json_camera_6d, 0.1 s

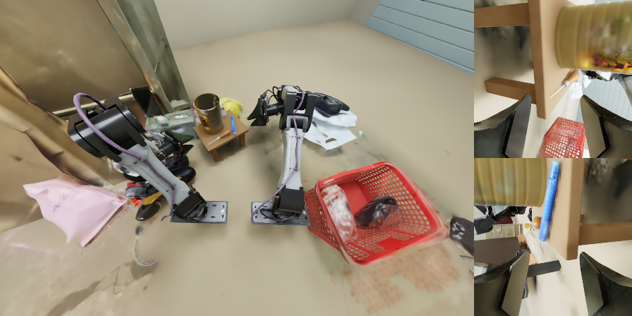R 77 -201 737, -94 13 32, 34 29 89, 60. L -230 -82 675, 45 -56 69, 29 -64 -71, 58. Camera 736, -2 -50 -87
{"right": {"position": [0.077, -0.201, 0.737], "rotation": [-0.020, -0.949, 0.315, 0.345, 0.289, 0.893], "gripper": 0.060}, "left": {"position": [-0.230, -0.082, 0.675], "rotation": [-0.844, -0.520, 0.130, 0.287, -0.643, -0.710], "gripper": 0.058}}

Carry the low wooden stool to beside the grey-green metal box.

{"right": {"position": [0.077, -0.199, 0.740], "rotation": [-0.020, -0.947, 0.319, 0.346, 0.293, 0.891], "gripper": 0.059}, "left": {"position": [-0.231, -0.083, 0.675], "rotation": [-0.844, -0.520, 0.130, 0.287, -0.644, -0.709], "gripper": 0.059}}
